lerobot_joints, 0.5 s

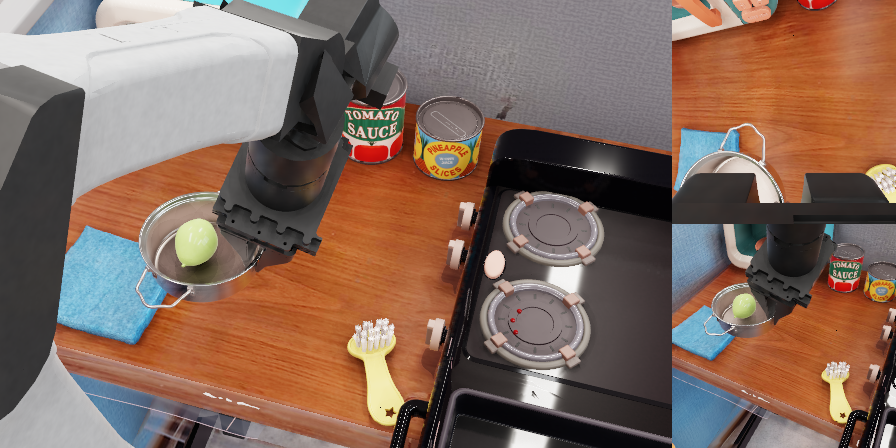R joints -11 79 52 -43 -19 -5, 258 3 101, 37 26 -89, 2 -96 -27, 5. Camera -166 -204 659, 64 21 -74, 31 -95 0
{"j1.pos": -10.6, "j2.pos": 79.5, "j3.pos": 51.9, "j4.pos": -43.2, "j5.pos": -18.6, "j6.pos": -5.3, "grip.pos": 7}

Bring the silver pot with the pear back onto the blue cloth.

{"j1.pos": 2.4, "j2.pos": 79.4, "j3.pos": 50.8, "j4.pos": -38.4, "j5.pos": -16.8, "j6.pos": 0.9, "grip.pos": 0}
